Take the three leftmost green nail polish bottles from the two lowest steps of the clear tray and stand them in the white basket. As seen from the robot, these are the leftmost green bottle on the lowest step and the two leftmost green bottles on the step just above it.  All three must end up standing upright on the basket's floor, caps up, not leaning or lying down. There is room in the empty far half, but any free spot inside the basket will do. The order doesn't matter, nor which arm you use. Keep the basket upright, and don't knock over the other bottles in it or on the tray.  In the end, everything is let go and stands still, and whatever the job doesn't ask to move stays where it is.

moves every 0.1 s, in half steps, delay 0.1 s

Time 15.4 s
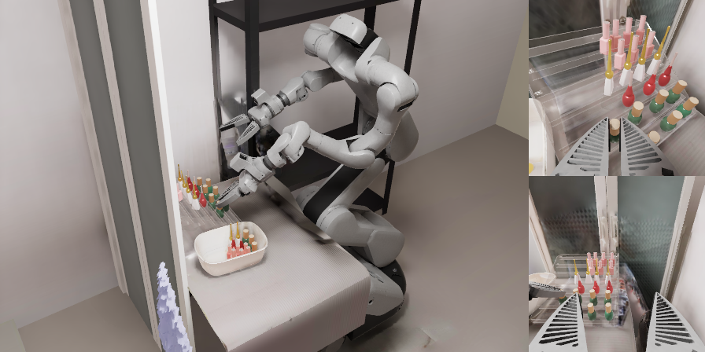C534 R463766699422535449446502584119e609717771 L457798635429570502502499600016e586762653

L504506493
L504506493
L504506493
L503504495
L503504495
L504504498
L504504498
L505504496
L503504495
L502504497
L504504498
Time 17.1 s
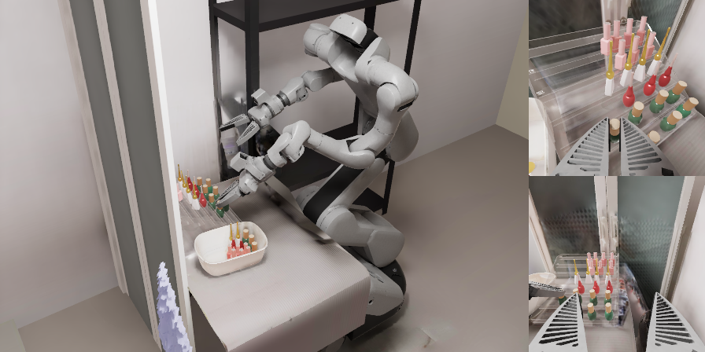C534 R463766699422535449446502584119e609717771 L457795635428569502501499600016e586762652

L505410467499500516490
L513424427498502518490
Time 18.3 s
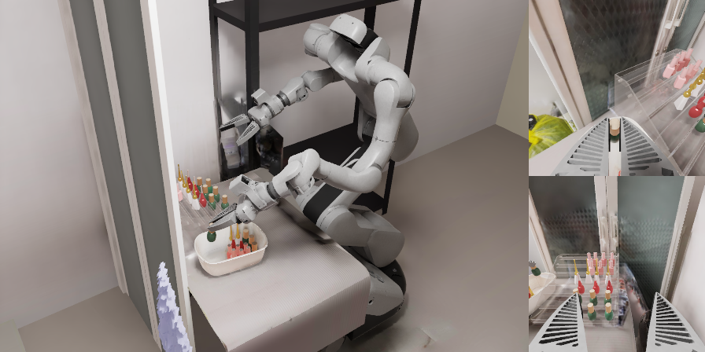C534 R463766699422535449446502584119e609717771 L455783579425565509511499599016e585751607

L498512470496498488490
L500506493498498492490
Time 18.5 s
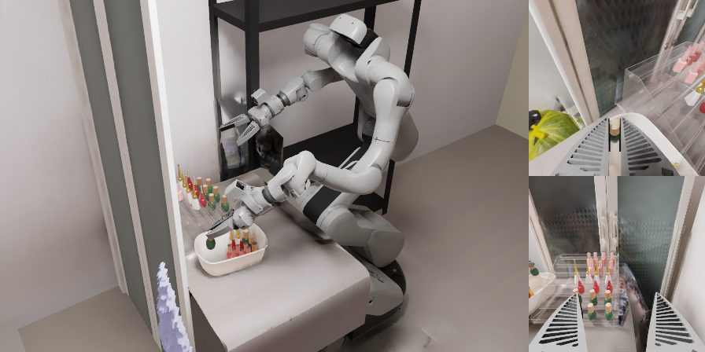C534 R463766699422535449446502584119e609717771 L454784578427568509511499599016e584749605

L501500491e500490486
L501500496e505494489
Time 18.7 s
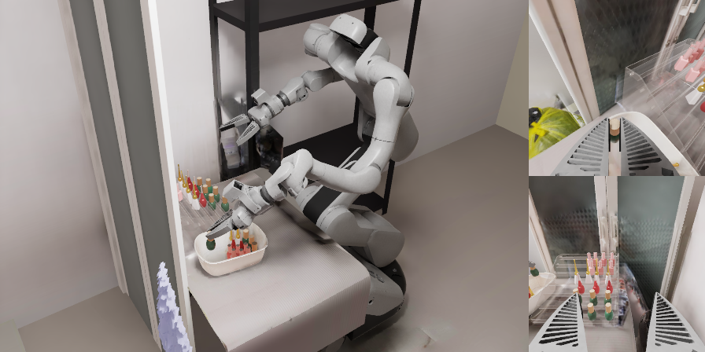C534 R463766699422535449446502584119e609717771 L454784577428569508510499599016e583748603

hold
hold
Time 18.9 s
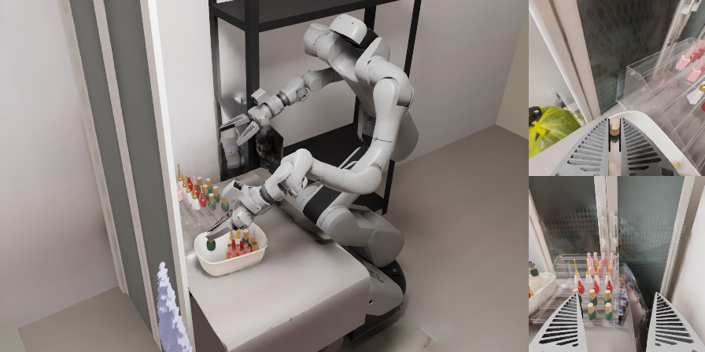C534 R463766699422535449446502584119e609717771 L455784577428569508510499600016e583747603

hold
hold
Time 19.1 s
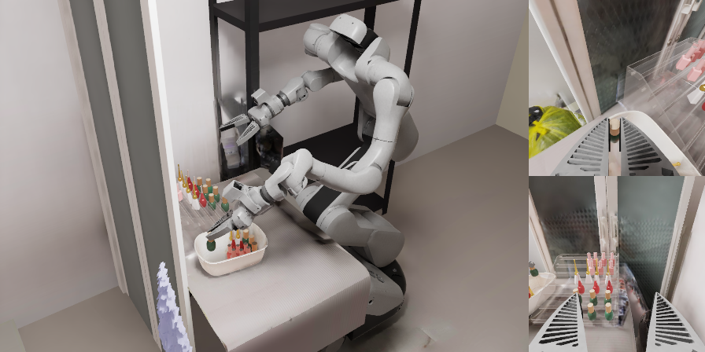C534 R463766699422535449446502584119e609717771 L455784577428569507510499600016e584747603

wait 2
L500514500
L499530502500502500490
L499552504499504497490
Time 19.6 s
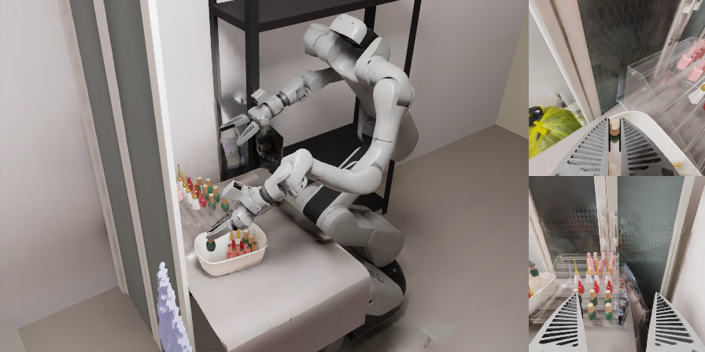C534 R463766699422535449446502584119e609717771 L454786577428569507510500599016e584748603

L499564504501504496490e511502498
L499562504e514502497
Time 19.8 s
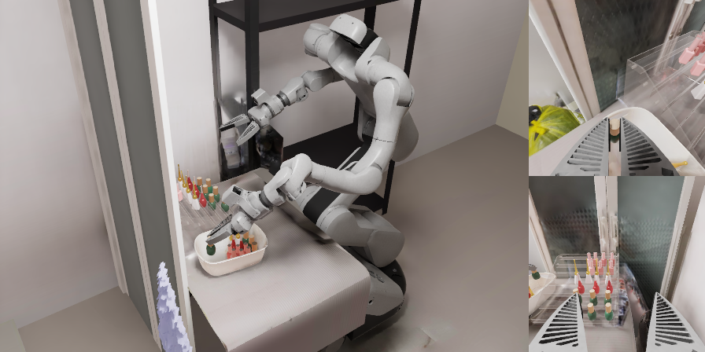C534 R463766699422535449446502584119e609717771 L453792578429570509511499599016e585748603

L504560498
L504556501
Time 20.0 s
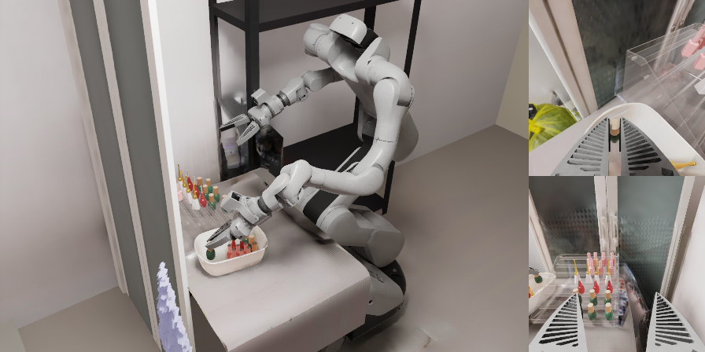C534 R463766699422535449446502584119e609717771 L454797577429570508512500599016e586749604

L503552502
L502540501
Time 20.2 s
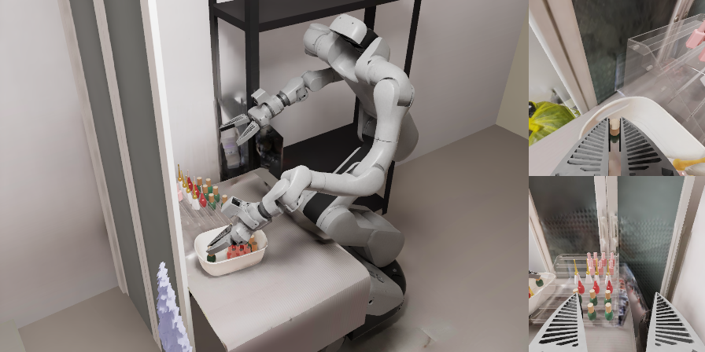C534 R463766699422535449446502584119e609717771 L454803577430570509512500599016e586750605

L501528503
L502514501500500500514
